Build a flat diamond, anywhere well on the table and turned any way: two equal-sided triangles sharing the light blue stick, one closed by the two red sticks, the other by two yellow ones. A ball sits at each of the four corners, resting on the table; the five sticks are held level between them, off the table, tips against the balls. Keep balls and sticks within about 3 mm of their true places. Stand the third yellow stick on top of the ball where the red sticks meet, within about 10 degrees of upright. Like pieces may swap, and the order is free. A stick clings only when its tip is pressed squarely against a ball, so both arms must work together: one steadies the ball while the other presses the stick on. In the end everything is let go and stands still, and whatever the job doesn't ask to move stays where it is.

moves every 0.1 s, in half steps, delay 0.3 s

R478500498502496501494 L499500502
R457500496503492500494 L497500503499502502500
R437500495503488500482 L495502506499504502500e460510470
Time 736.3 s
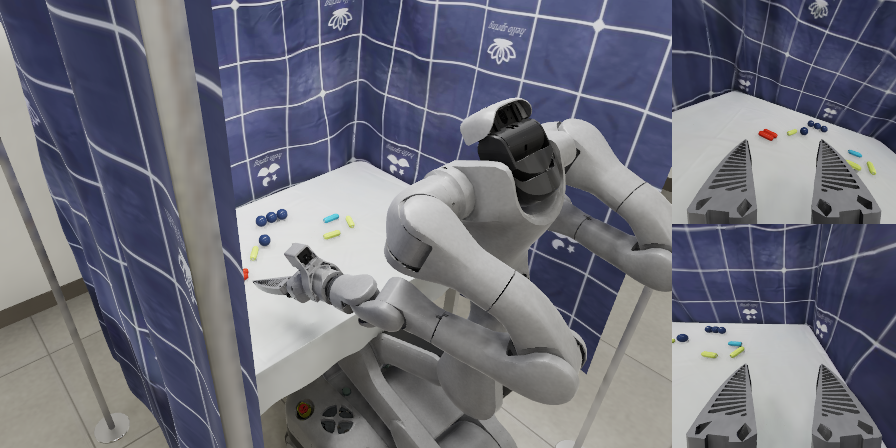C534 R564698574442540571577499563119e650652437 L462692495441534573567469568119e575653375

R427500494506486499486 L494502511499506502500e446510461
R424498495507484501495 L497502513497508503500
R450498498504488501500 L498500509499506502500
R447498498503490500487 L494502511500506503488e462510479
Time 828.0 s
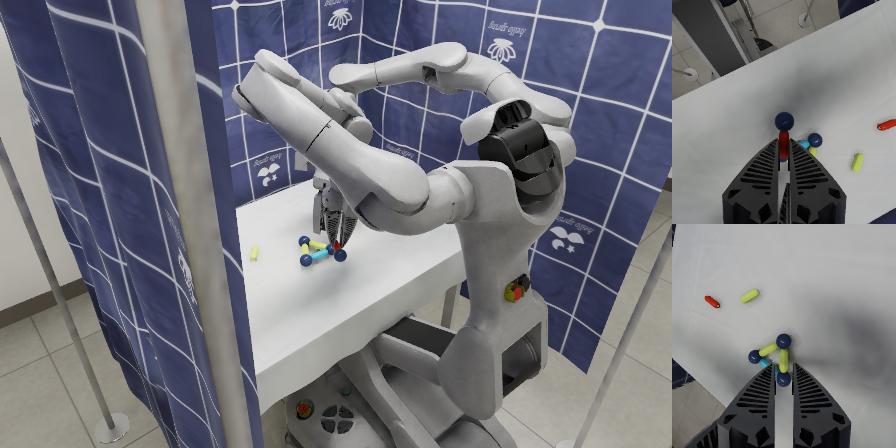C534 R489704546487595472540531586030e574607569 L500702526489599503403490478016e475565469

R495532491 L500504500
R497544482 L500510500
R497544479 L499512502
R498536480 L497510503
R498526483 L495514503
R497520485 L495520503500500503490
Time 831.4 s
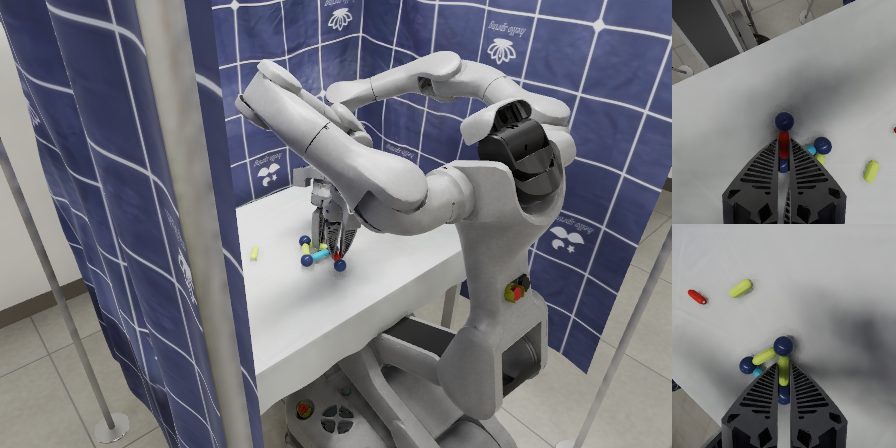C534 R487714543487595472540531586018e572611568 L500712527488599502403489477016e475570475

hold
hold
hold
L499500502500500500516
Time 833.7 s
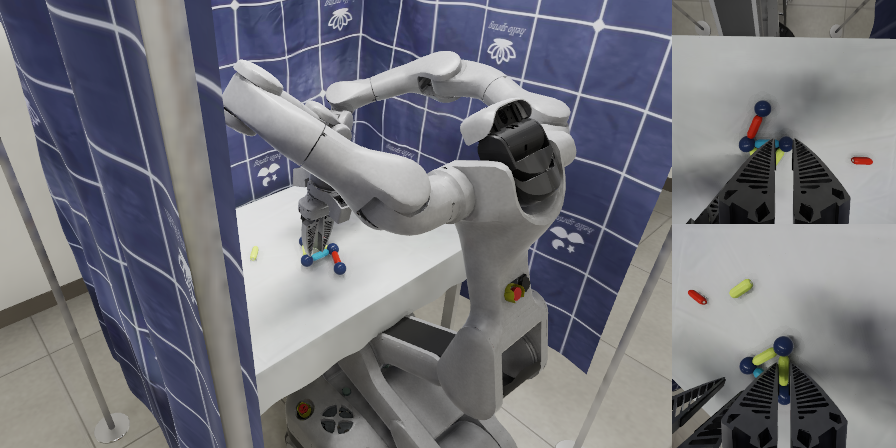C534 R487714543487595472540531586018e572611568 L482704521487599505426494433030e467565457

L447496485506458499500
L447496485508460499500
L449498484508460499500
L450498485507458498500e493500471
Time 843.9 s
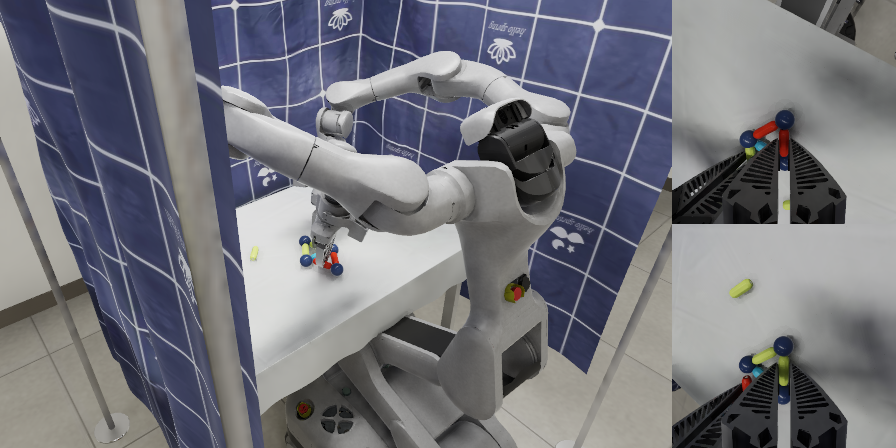C534 R487714543487595472540531586018e572611568 L490712521486596524458516411016e461573453

L496500502498502499490
L492502501497504495490
L490502500497506495490
L492500501498504493490
L496502502496500492490
L497504500495500491490
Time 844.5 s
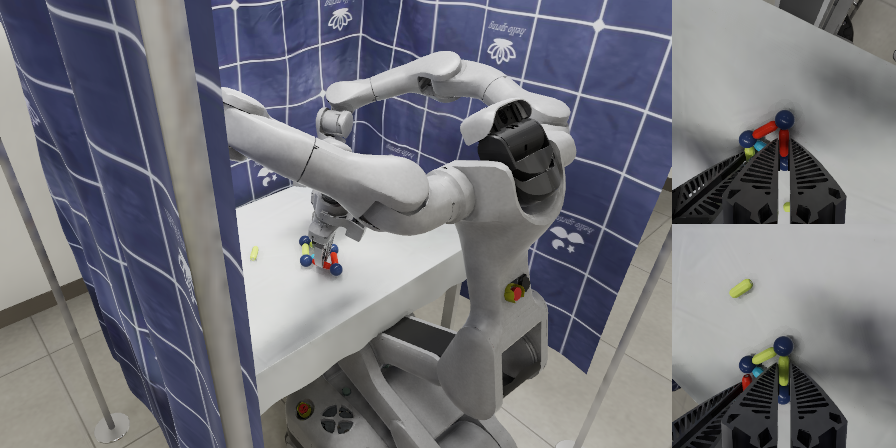C534 R487714543487595472540531586018e572611568 L489712521489597523456516412016e460573451

L497504500493500489490
L498504499495500493490
hold
hold
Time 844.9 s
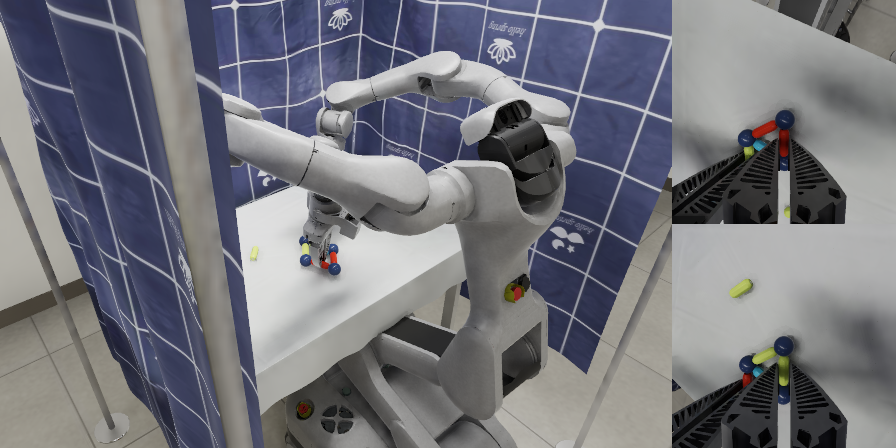C534 R487714543487595472540531586018e572611568 L488712521495598520456516412016e459574448

hold
hold
hold
hold
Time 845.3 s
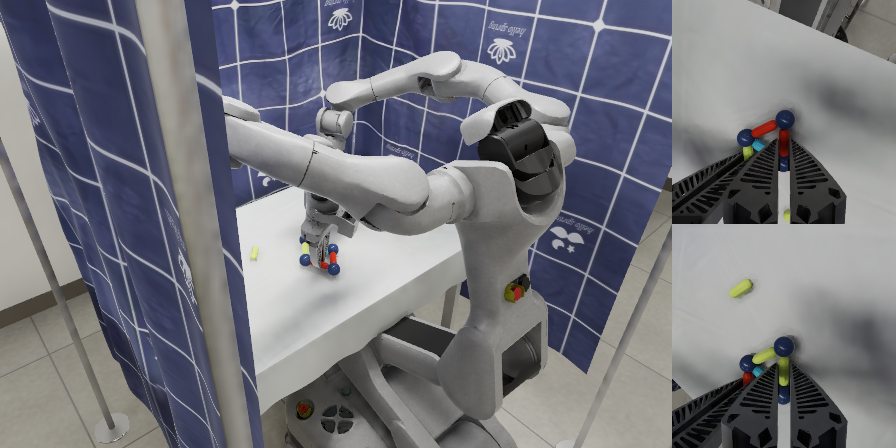C534 R487714543487595472540531586018e572611568 L488713521495598520456516411016e459574448

L500502500500502500490
L497502500500506500490
hold
hold
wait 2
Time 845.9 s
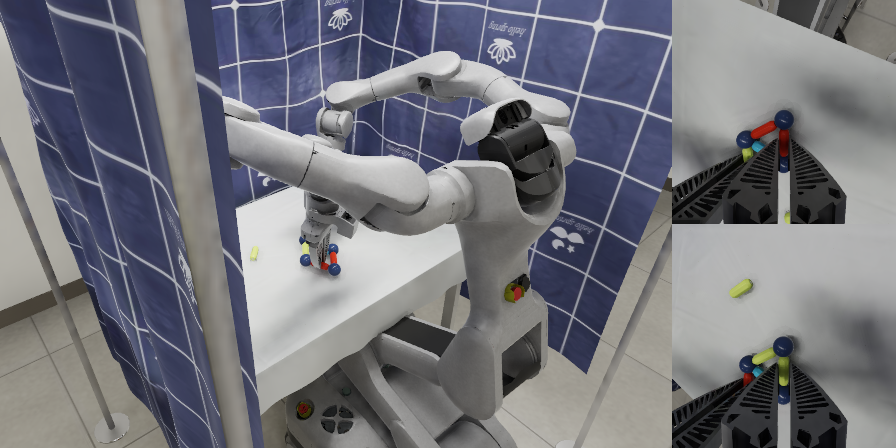C534 R487714543487595472540531586018e572611568 L488713521497598519455515412016e458574448

hold
hold
hold
hold
hold
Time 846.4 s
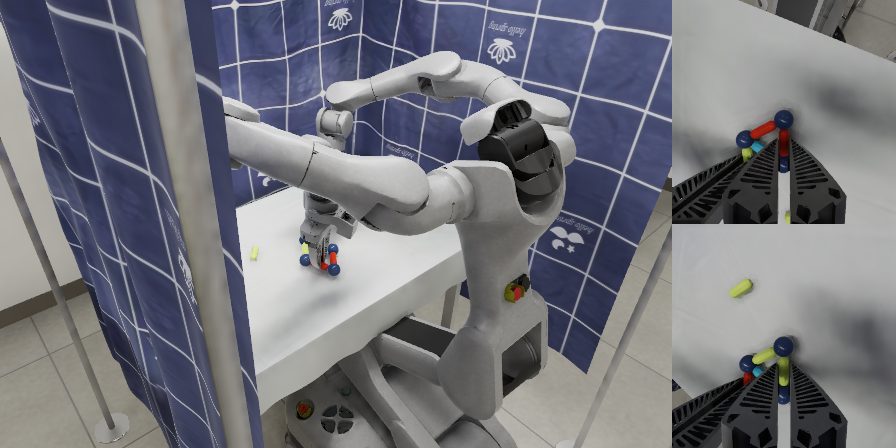C534 R487714543487595472540531586018e572611568 L488713521496598519454515412016e458574448

hold
hold
hold
hold
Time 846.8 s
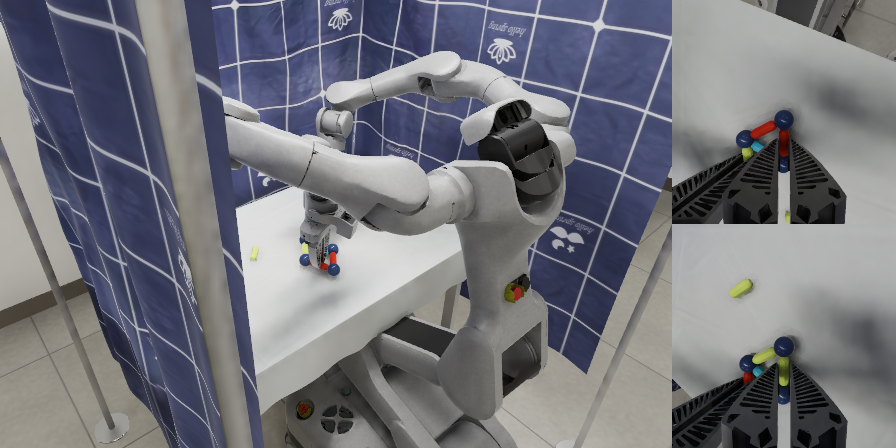C534 R487714543487595472540531586018e572611568 L488713521496598519454515412016e458574448

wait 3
R500500503500504500500
hold
R499500504500506500500
hold
hold
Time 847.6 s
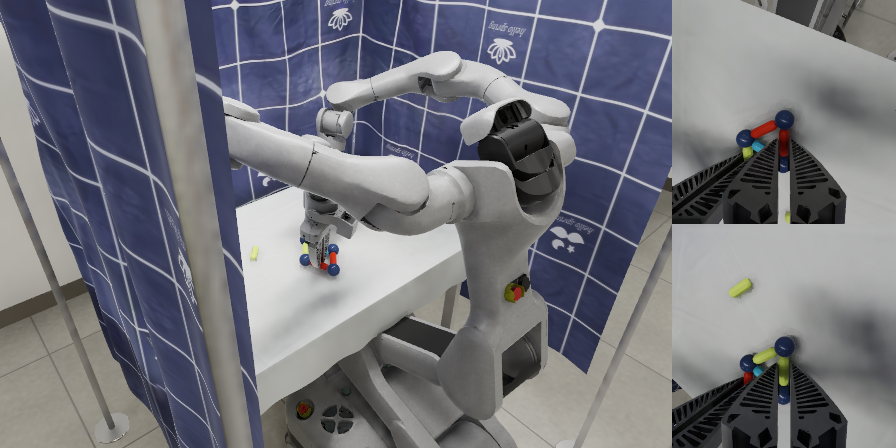C534 R487715543487595472541531586018e572611568 L488713521496598519454516413016e458574448

hold
hold
L501500498500498500490
L504500498500496500490
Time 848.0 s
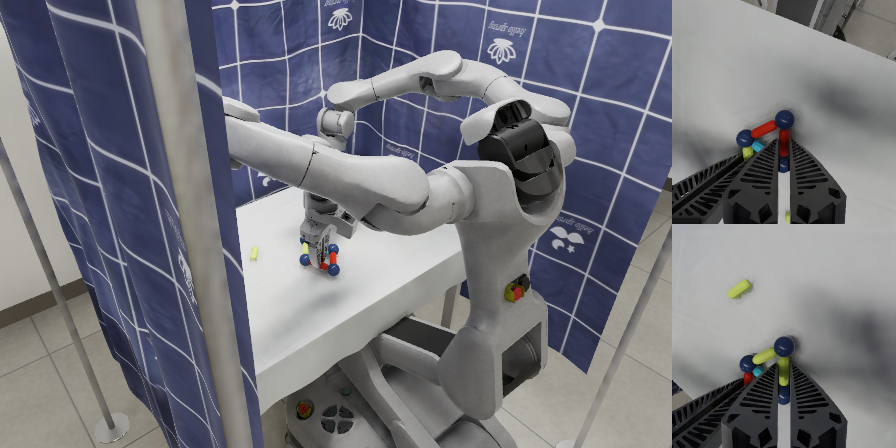C534 R487715543487595472543531585018e573611569 L488713521496598519454516413016e458574448

L505500497498494499490
L507500495500494497490
L505502497
L504502495
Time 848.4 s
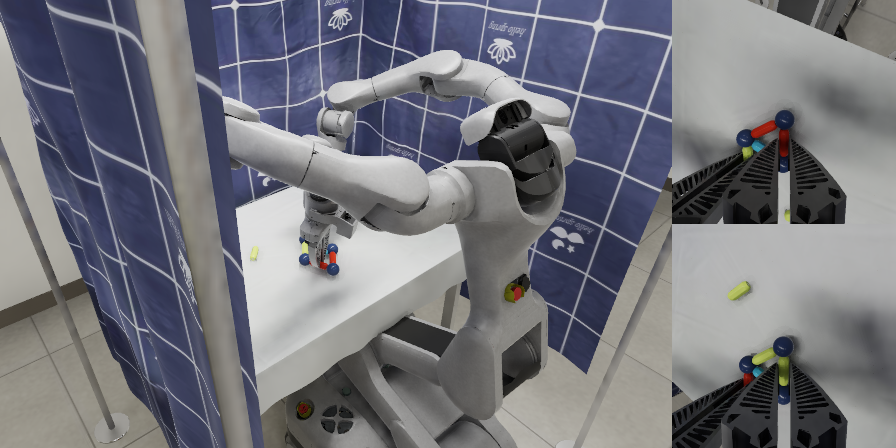C534 R487715543486595472543531585018e573611569 L488713521496598520456516412016e458574448

L504502495
L503502497
L503502497
L503502497
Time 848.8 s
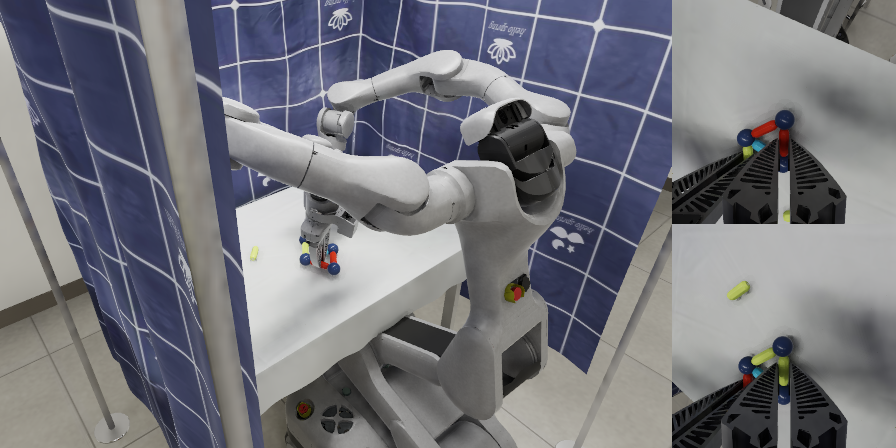C534 R487715543486595472543531585018e573611569 L488713521496598520457516411016e458574447

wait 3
L501502498500500500516
L501502498500500500516
L500502500499500502513
L499500502
hold
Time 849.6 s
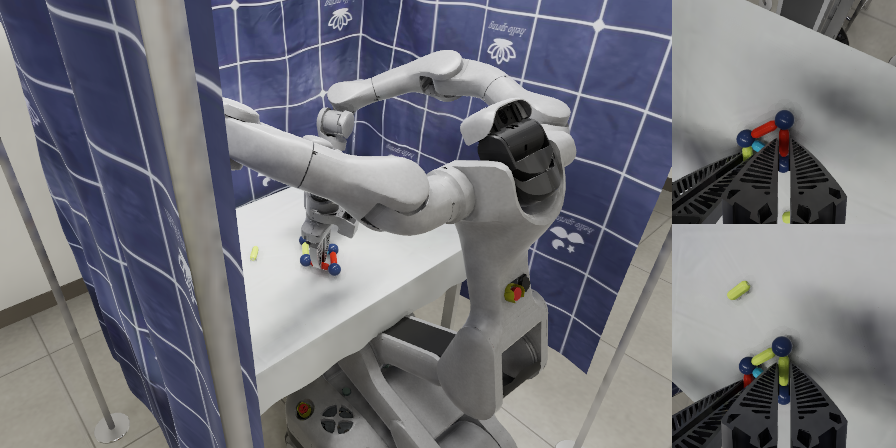C534 R487715543486595472543531585018e573611569 L489713521496598520457516411028e458574447

hold
hold
L500476497
L501456493
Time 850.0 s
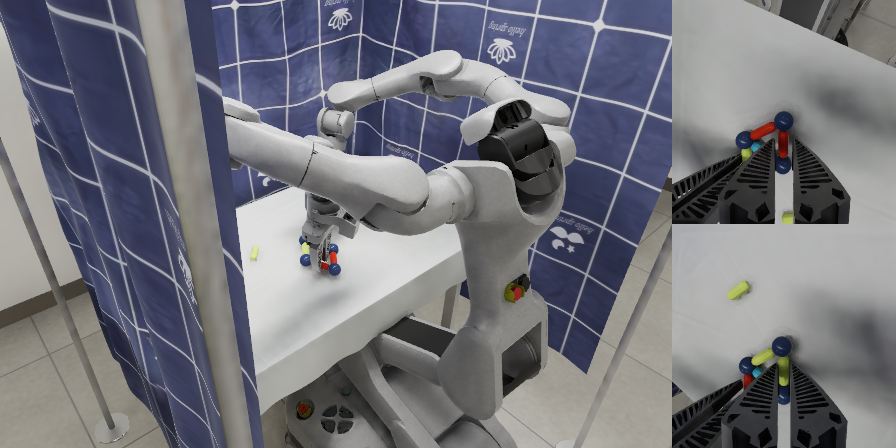C534 R487715543486595472543531585018e573611569 L489713521496598519457516411030e458574446

L486446504501498486500
L472446516500498474500
L453462529501494467489
L448480535501494462489
L454494543499494460487
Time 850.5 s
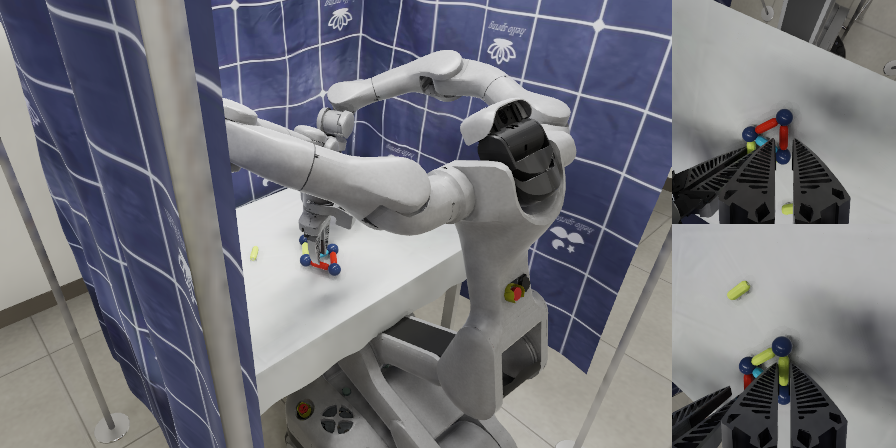C534 R487715543486595472543531585018e573611569 L486704521504598518460518410030e457574441

L464500550499494460493
L485508555500494469486e486554558
L499516551499494479489e491548555
L509518539498496483500
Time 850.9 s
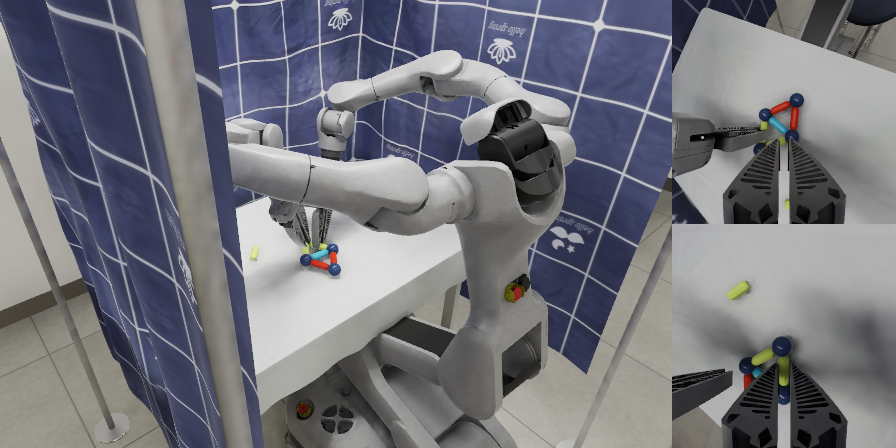C534 R487715543486595472543531585018e573611569 L477700531531593520471529409011e454581440

L507512532499498486500
L507508526499500489500
L506508521501500493500
L507506516501500496500
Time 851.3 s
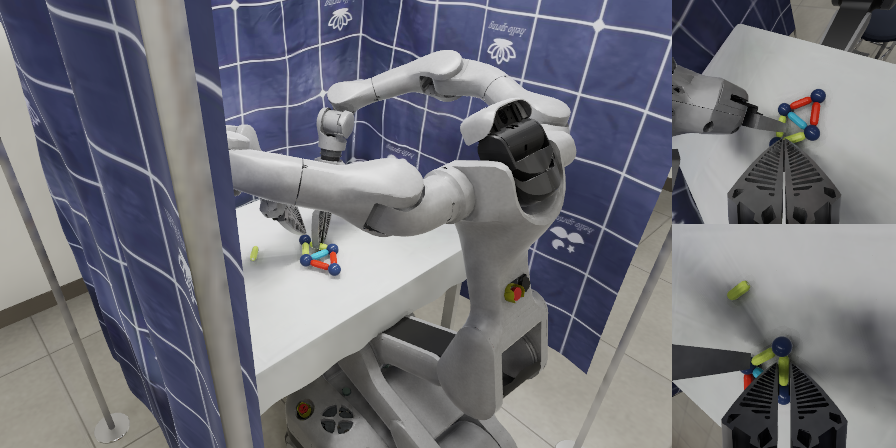C534 R487715543486595472543531585018e573611569 L477701540542588522479533408000e453588449

L509502515501498496500
L509500515
L507500514501500496500
L504500514
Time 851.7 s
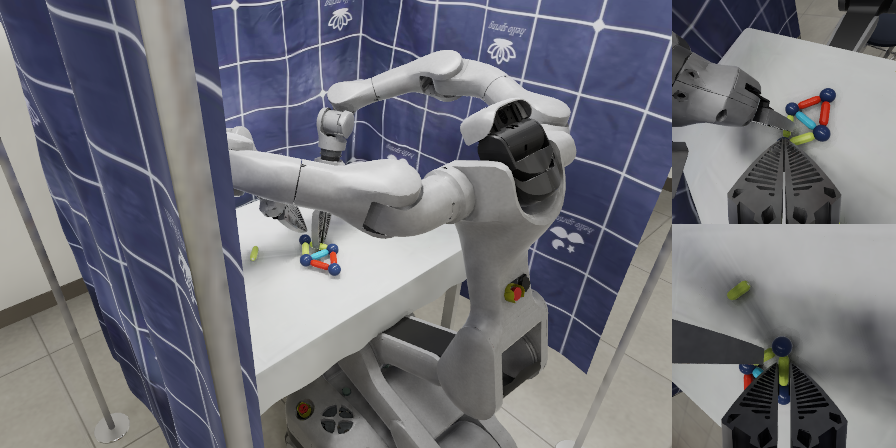C534 R487715543486595472543531585018e573611569 L478702544545587522481534408000e453591454

L505504509500500497500
L507502511
L506500505
L504500501
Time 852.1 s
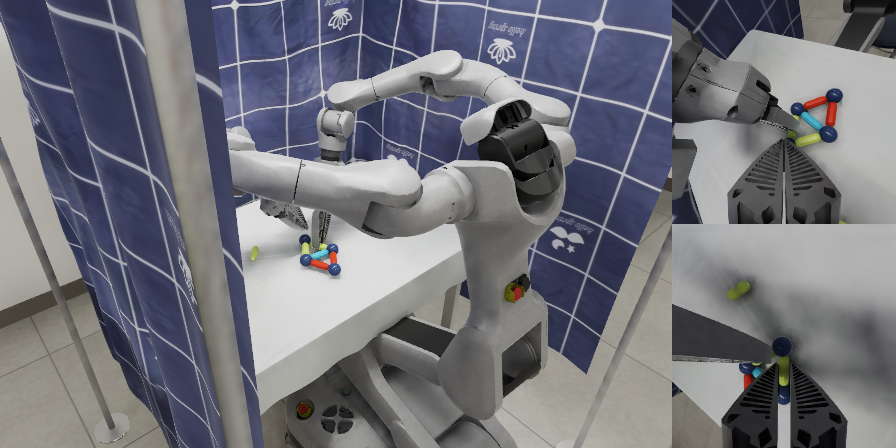C534 R487715543486595472543531585018e573611569 L479702547546586523482535408000e454592456

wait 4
L504504498
L503510497
L503516497
L501518496
L499516494
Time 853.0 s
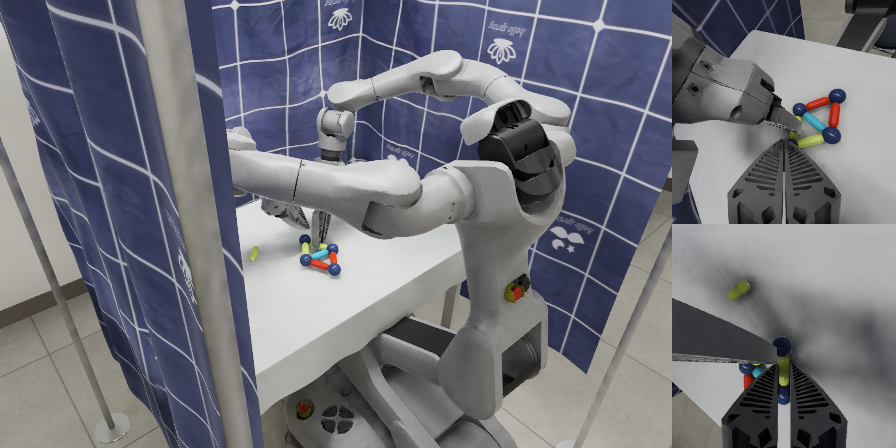C534 R487715543486595472543531585018e573611569 L479703547547585523483535408000e454593457

L499516494
L497514497
L496514499
L494512501
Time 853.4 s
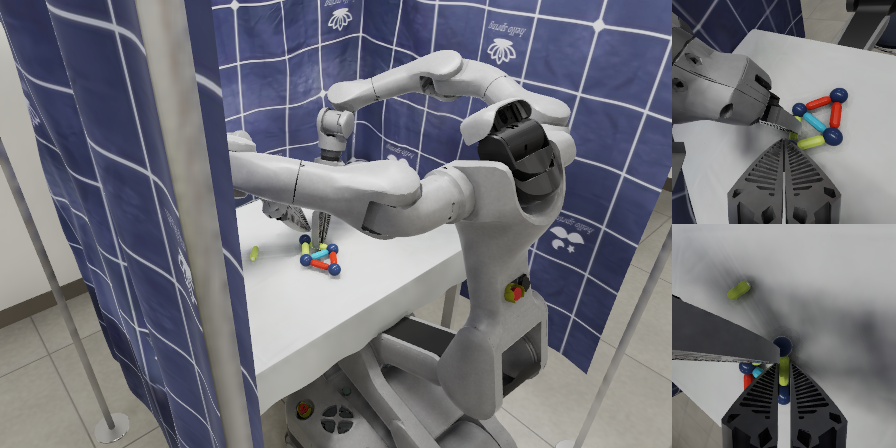C534 R487715543486595472543531585018e573611569 L480705547547585523483535408000e454594457

L496508499
L496506499
L496504499
L497504497
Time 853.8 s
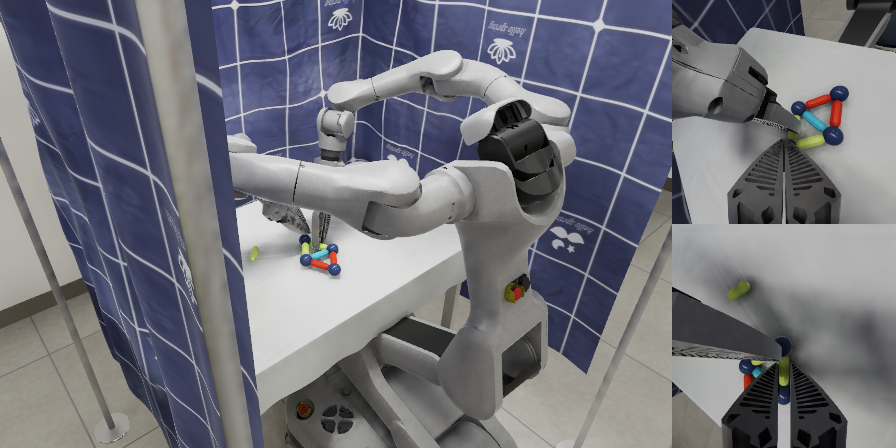C534 R487715543486595472543531585018e573611569 L480707547547585523483535408000e454595458

L497504497
L497502497
L498502499
hold
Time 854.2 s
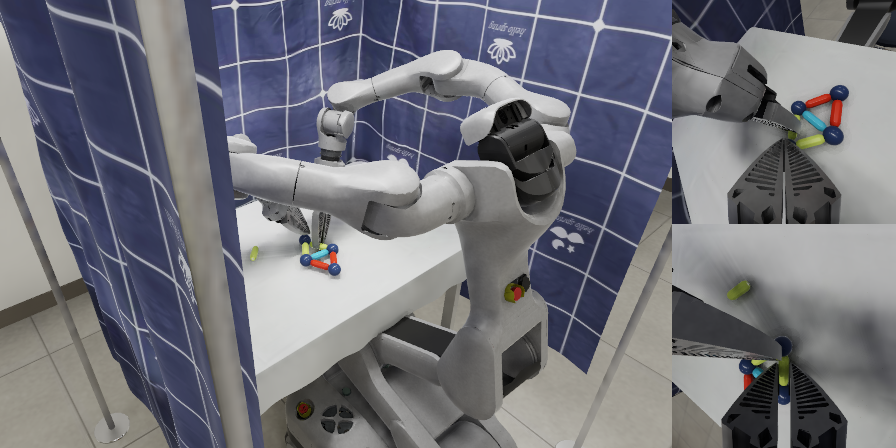C534 R487715543486595472543531585018e573611569 L479707547547585523483535408000e454595458

hold
R501500498500496500500
R500500497500492500500
R498498493
R499500492
R499500492
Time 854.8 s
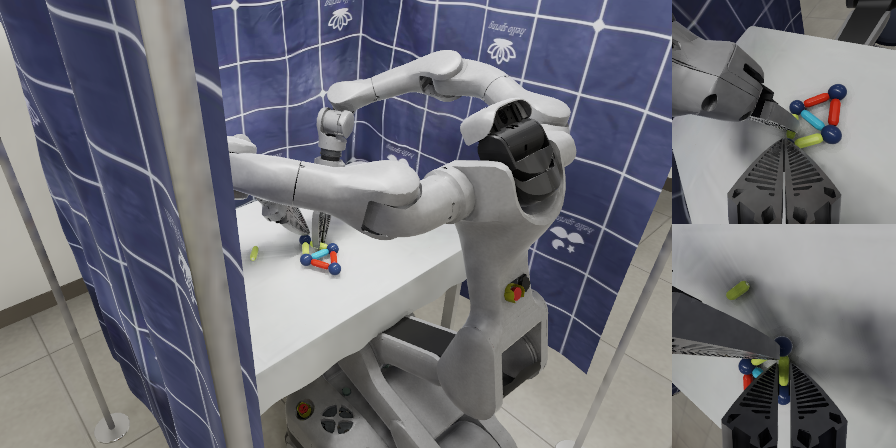C534 R487715544487595473541530586018e572611569 L479707547547585523482535408000e454595458

R498500493
R498500493 L498492499500500497514
R499500494 L496486499500500497509
L490470497503504503529
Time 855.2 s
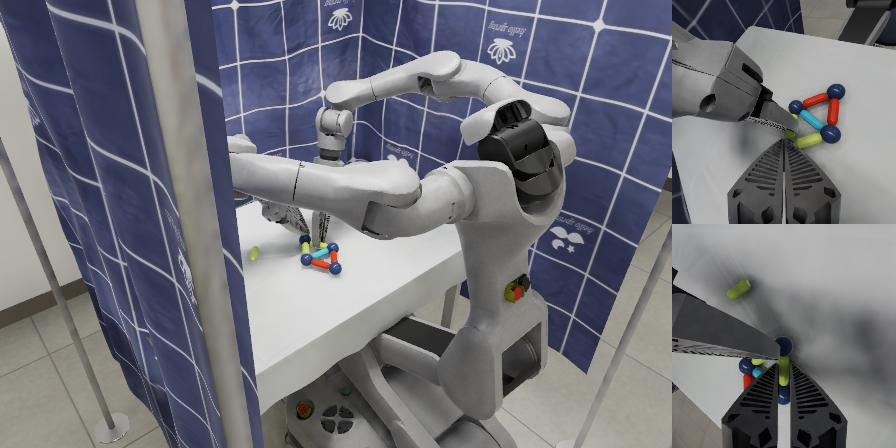C534 R487715544487595472541531586018e572611568 L479707547547585523482535408000e454595458

L485458496505508507523
L475468492510518513512
L468484492515526520500
L466492490516528521500
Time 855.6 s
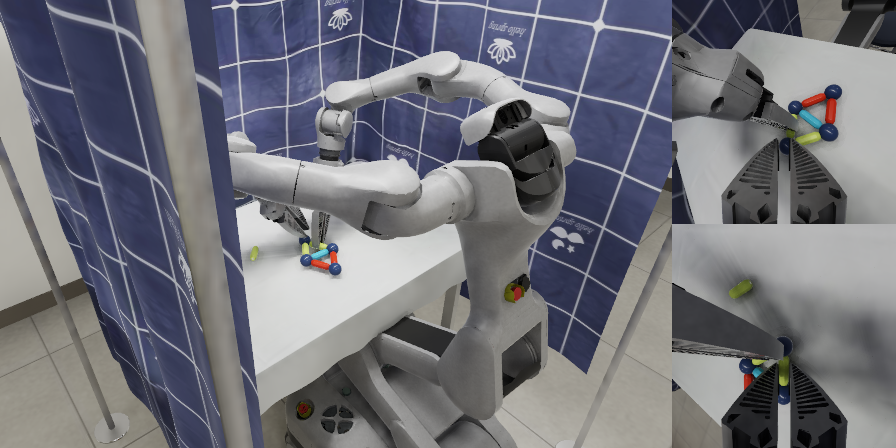C534 R487714543487595472540531586018e571611568 L477703546546586522479535409028e454593457

L469494490516528521500
L472494490516528521500
L472494490518528520500e491500467
L472494490518528520500e489504463
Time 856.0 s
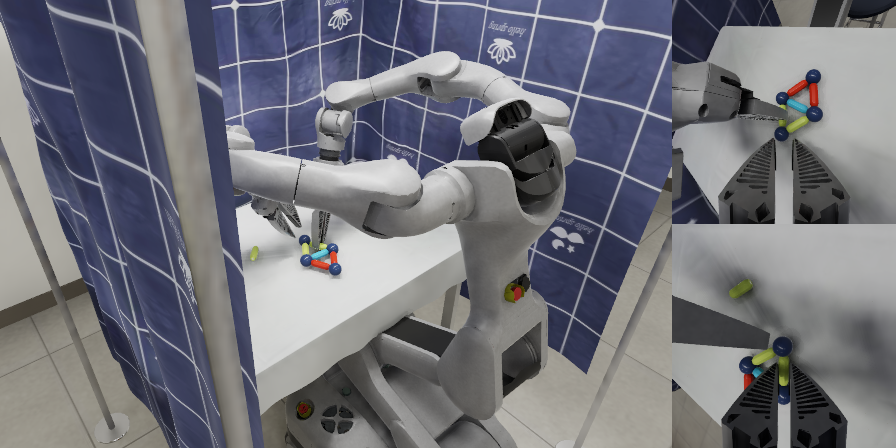C534 R487714543487595472540531586018e571611568 L470703543536590523456538419029e453591453

L473502483515528520500
L474502484515528520500
L474500484515528520500
L474500484515528520500
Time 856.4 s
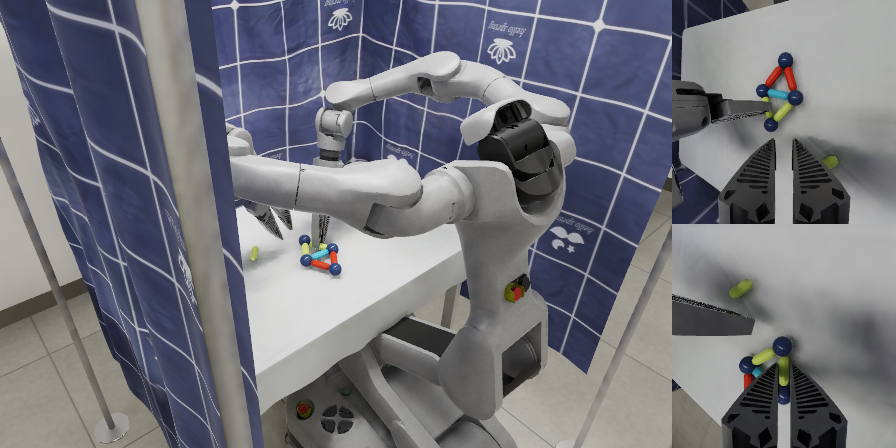C534 R487714543487595472540531586018e571611568 L463703541526593527434538435029e452590447

L474502484515528520500
L474502484515528520500
L476502482513528519500
L476504482513528519500
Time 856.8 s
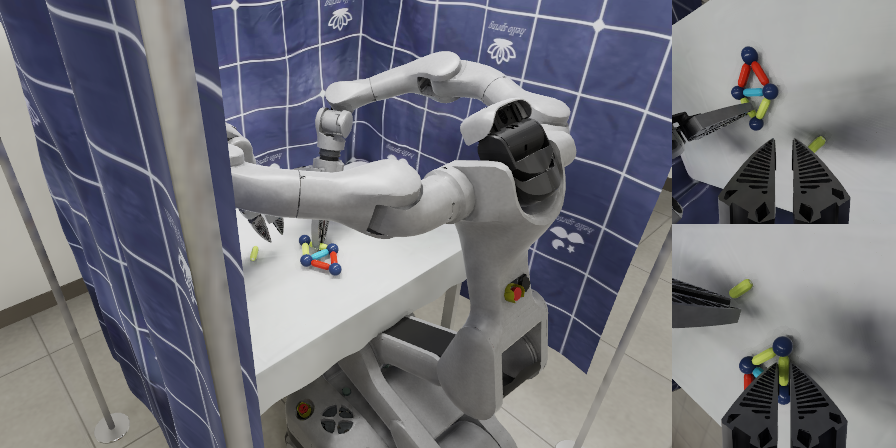C534 R487714543487595472540531586018e571611568 L456703538517593533416531455029e451591438

L474504481515528520500
L477504481513526519500
L480504483512522517500
L486502489508516512500
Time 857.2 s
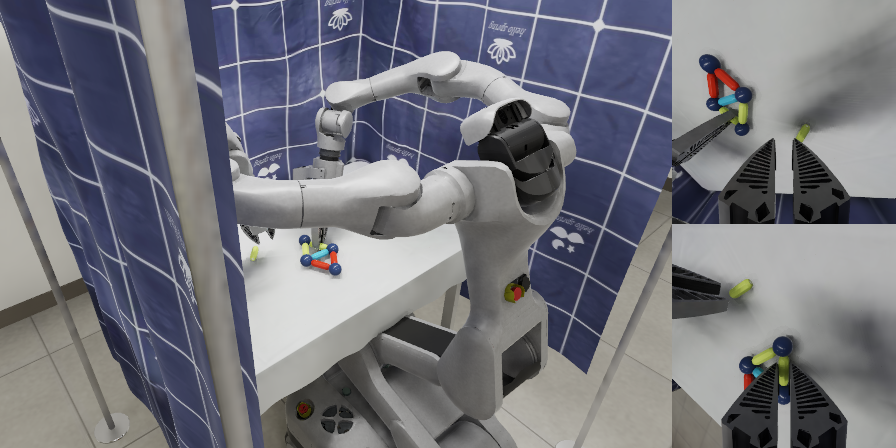C534 R487714543487595472540531586018e571611568 L449703536510591540405520477029e450593429

L489498494508512509500
L487498497508512509500
L490498497508510506500
Re500490500 L491498498506508505500
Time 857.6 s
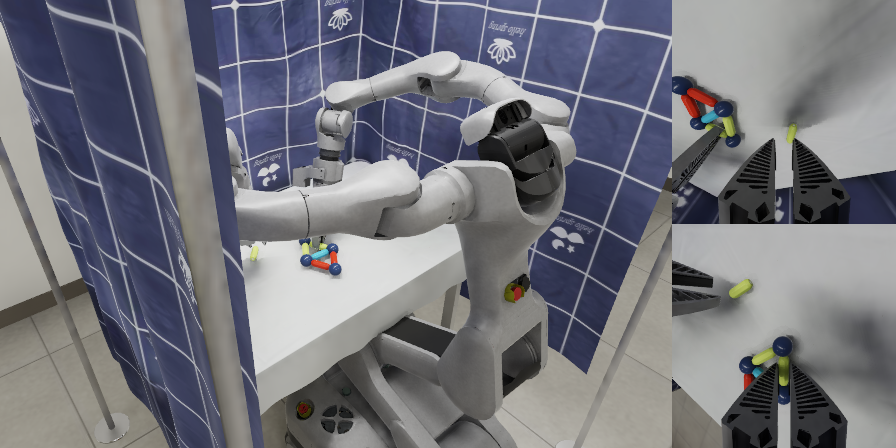C534 R487714543487595472540531586018e571611568 L445704533505590544401510492029e450595421

Re500490500 L491498498506508505500
R499498507 L496498499503506503500
R499498504 L495500496503504503500
R499500504 L493502496505506507500
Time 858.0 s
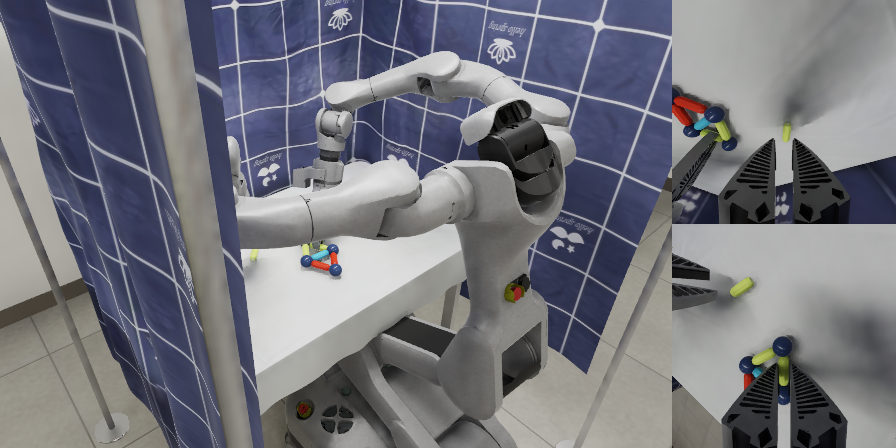C534 R487715542488595471540531586018e571611568 L443704532504588548400505500029e451596417

R499500504 L494502498503506505500
hold
hold
hold
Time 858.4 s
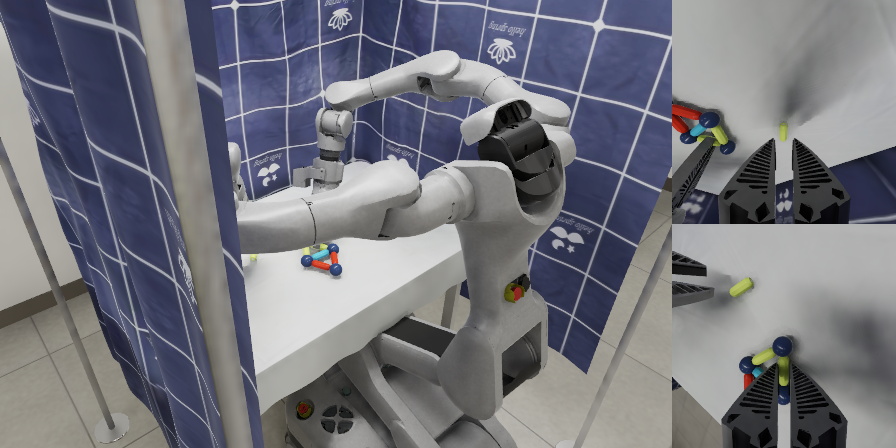C534 R488715543488595472540531586018e571611568 L442704531503587549400501504029e451597415

hold
L502516507
L504532514
L502544520
L501550524
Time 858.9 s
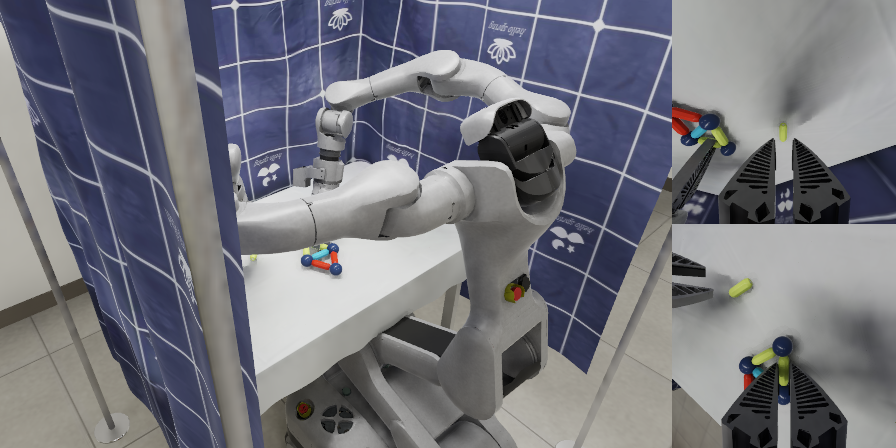C534 R487715543487595472540531586018e571610568 L442705532503587550400502504029e451598416

L500538518
L501526511
L498512506500500500485
L497504503500500500485
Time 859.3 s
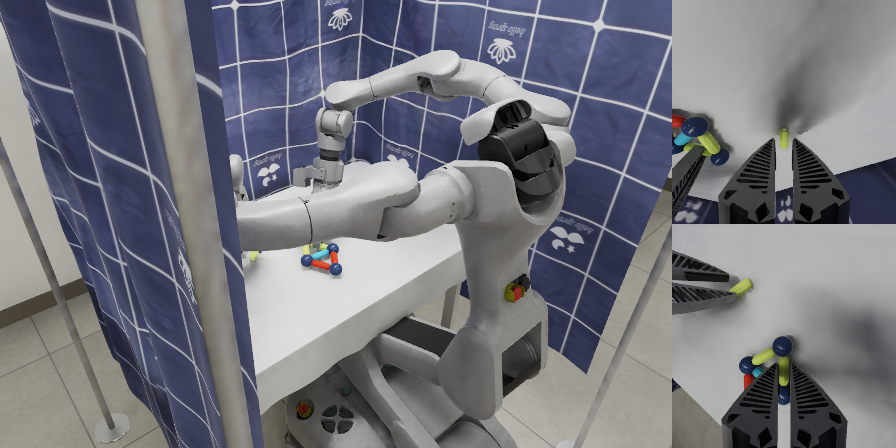C534 R487715543487595472540531586018e571610568 L443713536504587550400502504029e450600420

L499500502500500500493
hold
hold
hold
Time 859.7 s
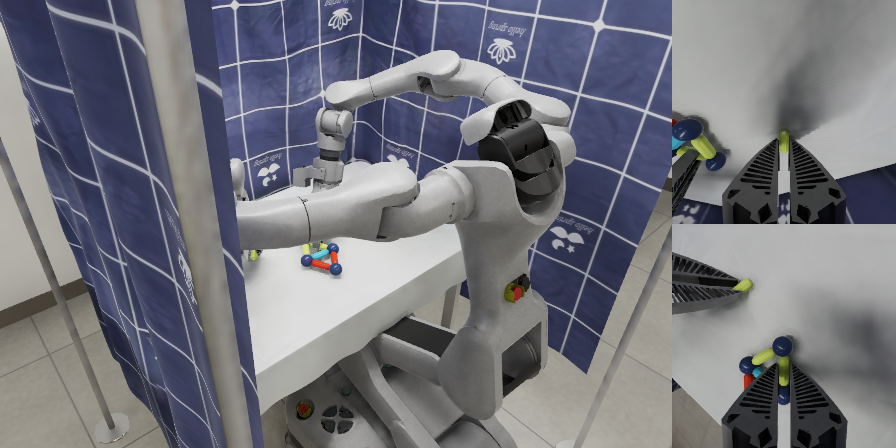C534 R487715543487595472540531586018e571610568 L443715537504587550400502504017e449600422

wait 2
L499488502
L497474500
L507450498497494495500
L518434494493488486500
L519446492488482483500
L525464489484476479500
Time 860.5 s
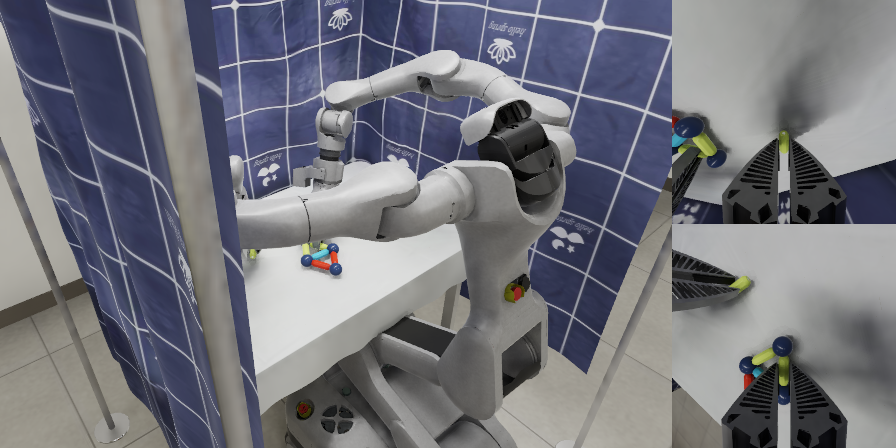C534 R487715543487595472540531586018e571610568 L444711536505587549400504502017e450598422

L530478489482476478500
L529482490483478476500
L529486487483476476500
L529488487482476478500
